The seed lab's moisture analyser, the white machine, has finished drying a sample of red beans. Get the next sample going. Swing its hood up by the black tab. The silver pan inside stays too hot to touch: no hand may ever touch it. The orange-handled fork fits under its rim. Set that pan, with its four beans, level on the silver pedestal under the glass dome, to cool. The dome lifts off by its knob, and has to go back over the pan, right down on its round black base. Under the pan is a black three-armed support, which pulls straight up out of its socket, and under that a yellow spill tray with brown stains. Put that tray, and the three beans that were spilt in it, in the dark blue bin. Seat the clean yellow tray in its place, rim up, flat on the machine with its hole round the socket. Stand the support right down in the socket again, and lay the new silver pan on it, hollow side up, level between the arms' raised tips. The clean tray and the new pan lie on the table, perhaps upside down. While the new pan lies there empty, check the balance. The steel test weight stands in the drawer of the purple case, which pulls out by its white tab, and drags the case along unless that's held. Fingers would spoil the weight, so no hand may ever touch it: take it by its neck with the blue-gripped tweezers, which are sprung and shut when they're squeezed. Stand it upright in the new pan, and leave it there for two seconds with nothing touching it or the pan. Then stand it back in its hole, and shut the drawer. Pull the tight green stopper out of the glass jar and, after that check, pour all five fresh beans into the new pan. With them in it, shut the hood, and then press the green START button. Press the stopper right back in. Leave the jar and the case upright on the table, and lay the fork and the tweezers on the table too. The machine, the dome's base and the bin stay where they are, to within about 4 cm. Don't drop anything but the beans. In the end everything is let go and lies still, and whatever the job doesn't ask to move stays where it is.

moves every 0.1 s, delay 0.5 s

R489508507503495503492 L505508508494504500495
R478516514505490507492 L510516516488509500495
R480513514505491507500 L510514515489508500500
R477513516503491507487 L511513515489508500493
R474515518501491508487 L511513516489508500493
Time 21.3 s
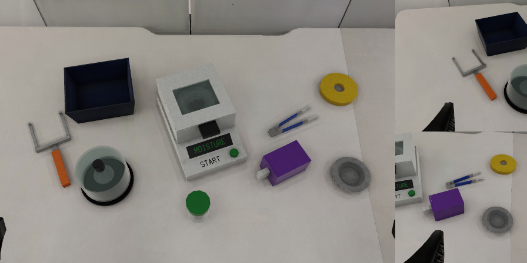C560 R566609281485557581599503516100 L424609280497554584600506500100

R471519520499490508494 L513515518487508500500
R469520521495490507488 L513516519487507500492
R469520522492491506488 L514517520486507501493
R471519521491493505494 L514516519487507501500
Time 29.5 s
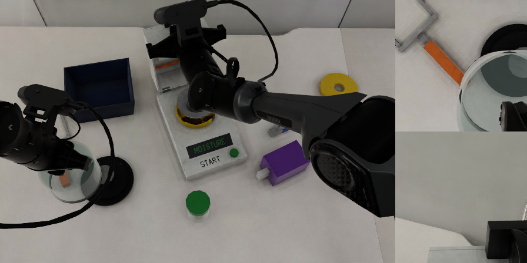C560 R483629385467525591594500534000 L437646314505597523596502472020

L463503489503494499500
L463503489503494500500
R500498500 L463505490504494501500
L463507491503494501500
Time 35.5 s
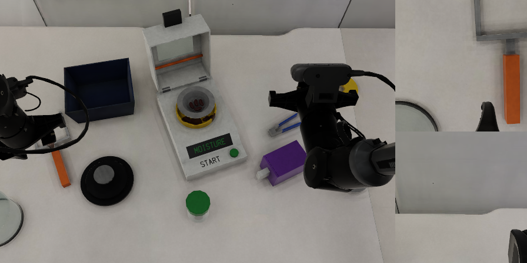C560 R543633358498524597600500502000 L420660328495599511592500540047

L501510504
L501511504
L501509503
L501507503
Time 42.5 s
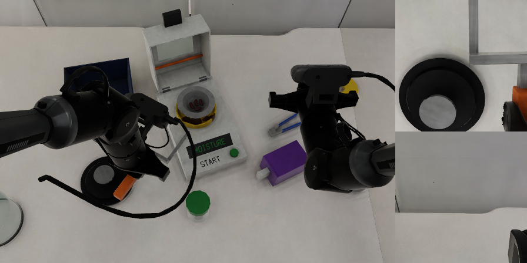C560 R543634358498524597600500502000 L469659317502600508584502446016

L508499513
L507498511501501498490
L505498508
L503498505
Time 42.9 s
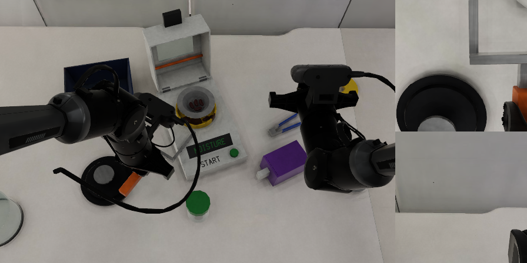C560 R543634358498524597600500502000 L470662319503600507583502444016

L503498504
L502498504
L502497504
L502498503
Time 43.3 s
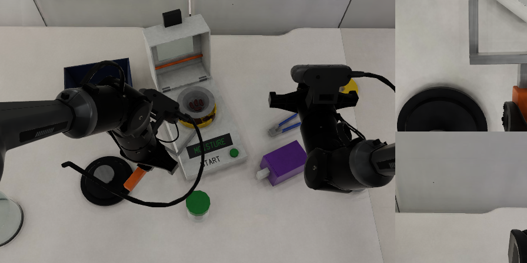C560 R543634358498524597600500502000 L472662322503600508582502443016

L501499502
hold
hold
hold
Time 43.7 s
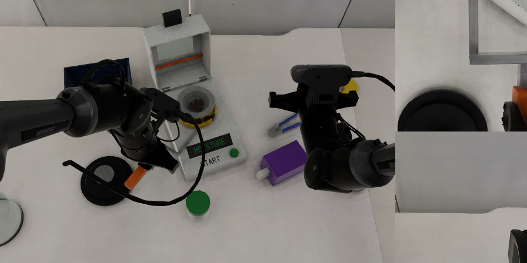C560 R543634358498524597600500502000 L472662323504600509582501443016

hold
L503500504499499501490
L507500508
L510499513499499501490
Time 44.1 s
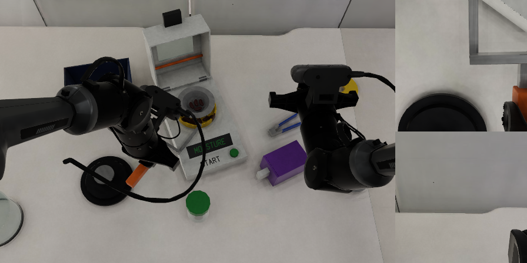C560 R543634358498524597600500502000 L473662323505599509582501443016

L511499514
L511499515
L510500515
L511500515
L511500516
L510499515
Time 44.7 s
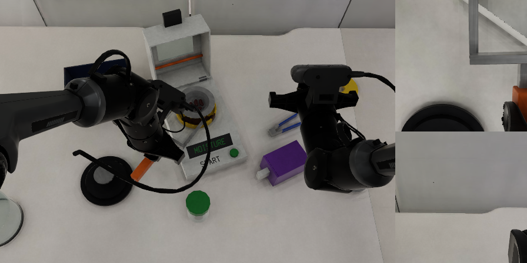C560 R543634358498524597600500502000 L476662328504600508582501443016

L510499515
L506499509
L503500504
hold
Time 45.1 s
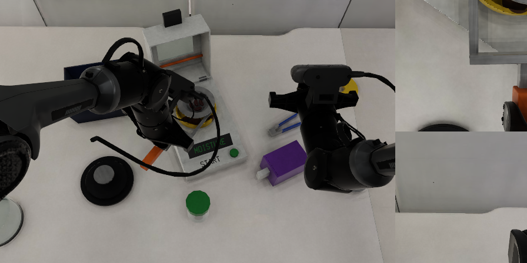C560 R543634358498524597600500502000 L479662333504600508582501443016

hold
hold
hold
L500495500
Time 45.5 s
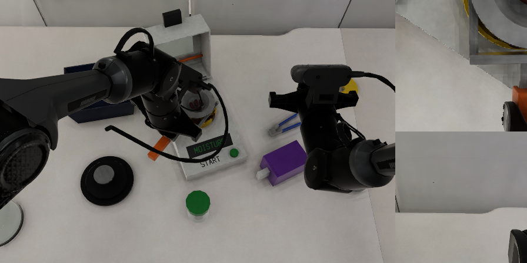C560 R543634358498524597600500502000 L482662337504600508582501443016

L500491500
L500488500
L501486500
L501481501
L501477501
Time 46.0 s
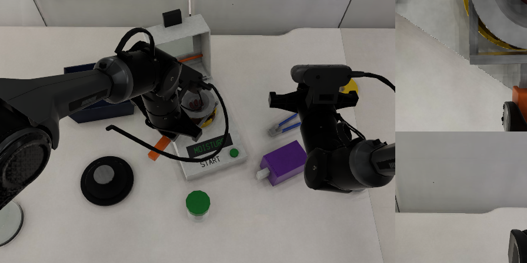C560 R543634358498524597600500502000 L482662337504600507583501444016

L501475500
L501475500
L501481501
L501488501
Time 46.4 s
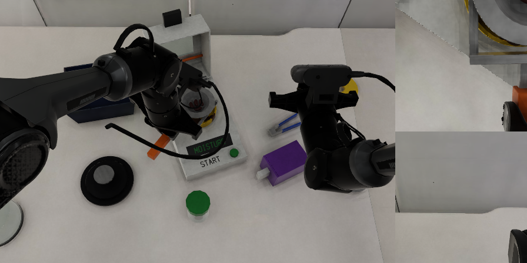C560 R543634358498524597600500502000 L482660337503600507583501444016

L502493501
L502494501
L502494502
L502494501
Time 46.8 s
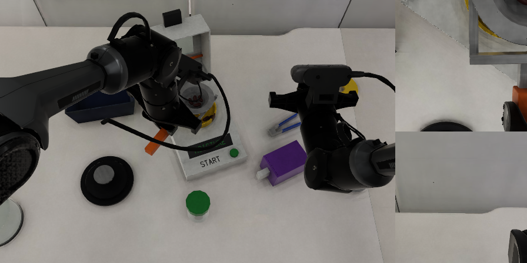C560 R543634358498524597600500502000 L481654336503600506583501444016

L502495501
L501496501
L501498501
hold
hold
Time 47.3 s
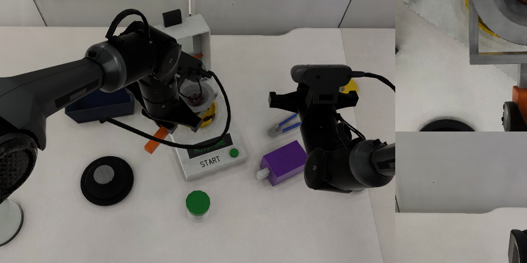C560 R543634358498525597600500502000 L481652336503600506583501444016

hold
hold
L489502490500498500490
L478504480500496500490
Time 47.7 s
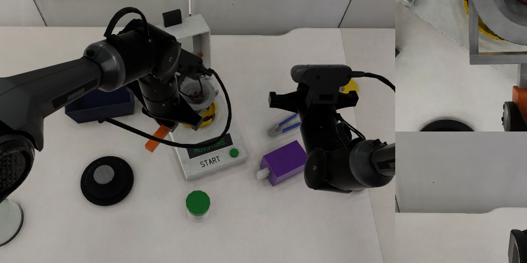C560 R543634358498525597600500502000 L482652337503600507583501444016

L480505482499496500490
L477507481500496500490
L473507479500495500490
L476506482501495500490
L474506481500495500490
L471507478501494499490
L475506482501495500490
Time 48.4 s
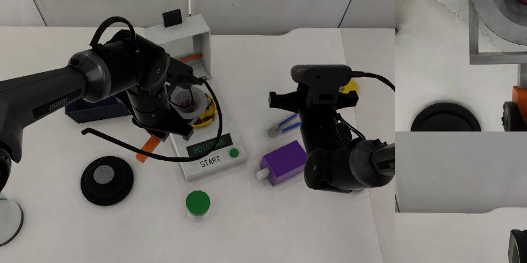C560 R543634358498525597600500502000 L477652331503600506584501446016

L474507480500495500490
L472507477500495500490
L476507481500496500490
L475508479500496500490
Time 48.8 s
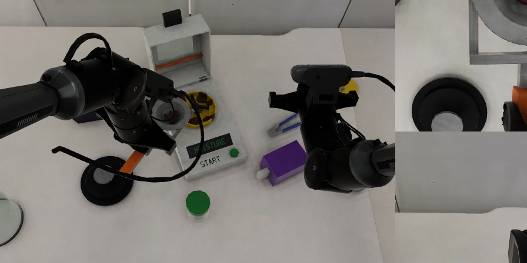C560 R543634358498525597600500502000 L468652323503600507587501450016

L472508477501495500490
L476507481501496500490
L474507479500496500490
L473507477500495499490
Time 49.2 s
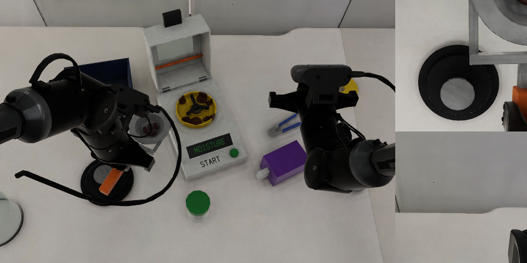C560 R543634358498525597600500502000 L460653315502600507589501455016

L476507480500496500490
L479507480
L481507483500497499490
L484507485
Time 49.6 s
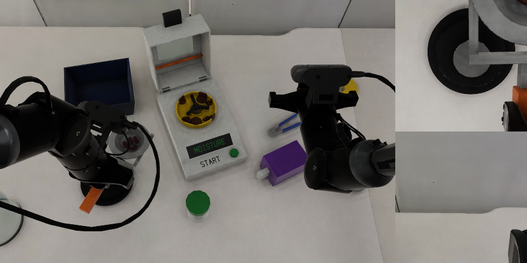C560 R543634358498525597600500502000 L453654309502600508591501459016

L489511489
L492513492
L494514494500499500490
L496512495
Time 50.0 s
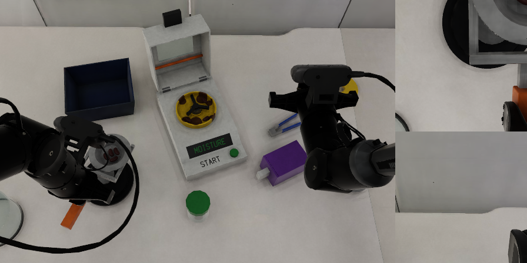C560 R543634358498525597600500502000 L445655303502600508593501463016

L497512496
L497513496
L497514496
L497515496
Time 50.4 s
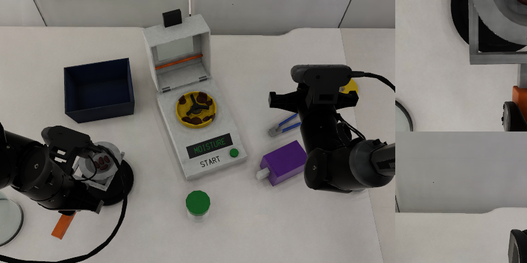C560 R543634358498525597600500502000 L442658300503600509594501465016

L497514496
L497511496
L497508496
L497506496
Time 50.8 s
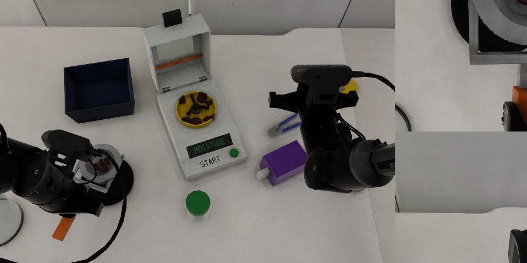C560 R543634358498525597600500502000 L442660300503599510594501465016

L497506496
L498505496
L499503498
hold
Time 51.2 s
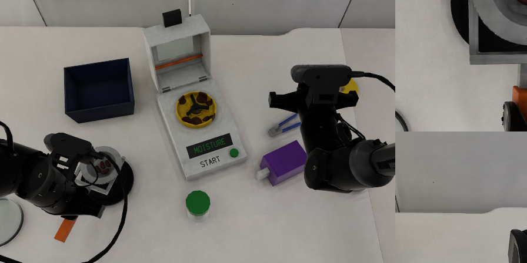C560 R543634358498525597600500502000 L442662300503599510594501465016

hold
hold
hold
L500504499
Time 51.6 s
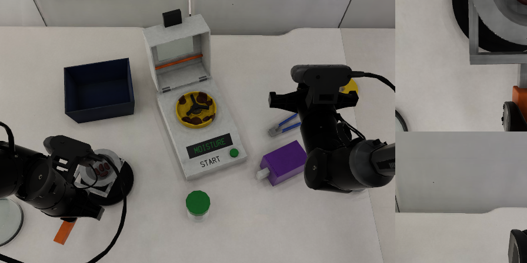C560 R543634358498525597600500502000 L441663299502600509594501465016

L500507499
L500510499
L500511500499500499490
L500511500
L500511501
L500511500
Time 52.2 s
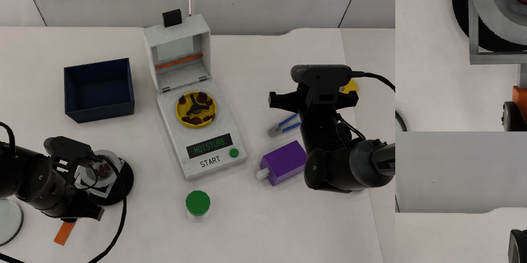C560 R543634358498525597600500502000 L441664299502600508594501465016

L500511500
L500507499
L500504499
L496501488
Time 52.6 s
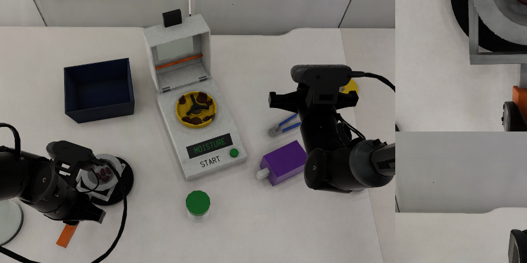C560 R543634358498525597600500502000 L441668299503600507594500466016

L492501477
L489500469
L489499468
L490498470
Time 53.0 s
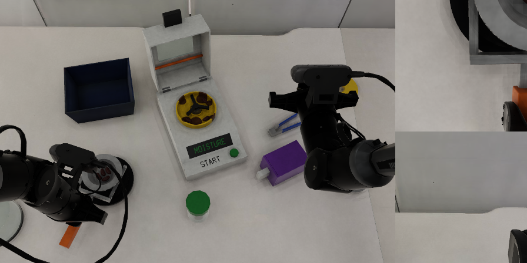C560 R543634358498525597600500502000 L441671299503600508594500466016

L490498471
L491497477
L493495482
L495484492
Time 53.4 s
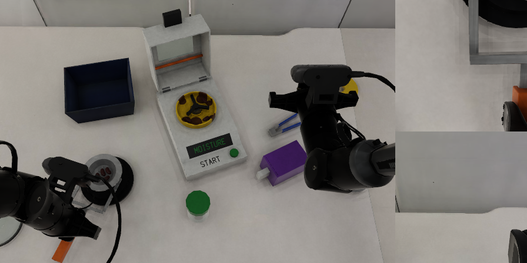C560 R543634358498525597600500502000 L438671292503600507594500466016

L496475497500499501490
L495458501
L494445506499498501490
L491441511
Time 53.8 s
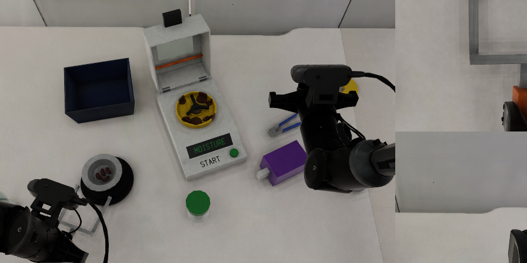C560 R543634358498525597600500502000 L435670282503600508594500466016

L489443513498498502490
L487454519
L485463525499499501490
L483478531
